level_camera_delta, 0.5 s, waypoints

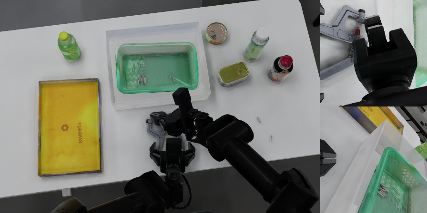R -17 1336 340, -75 58 32, 61 42 67, 3. L 40 1359 259, 0 64 77, 100 0 0, 105. Camera 1368, 0 96 27, 100 0 0

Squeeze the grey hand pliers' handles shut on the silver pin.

R500500500500500500497 L499496495500500501485
